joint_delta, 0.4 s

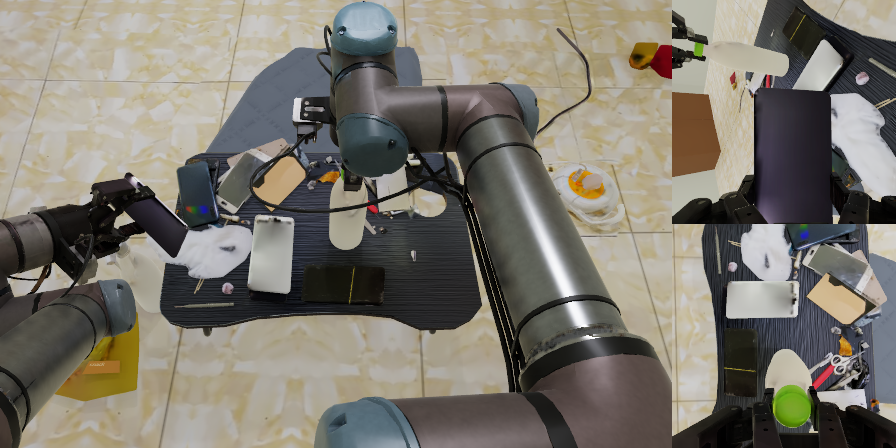R joints 95 -83 99 -106 -90 96, 511 -48 225, 0 0 -100, 100 0 0, 35. L joints 104 -87 141 -183 -133 -48, 448 295 189, 61 -55 -57, -43 38 -82, 71. Camera 31 -25 967, 46 0 -89, 4 -100 2

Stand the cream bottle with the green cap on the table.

R499499504496500499523 L500500500500500500460
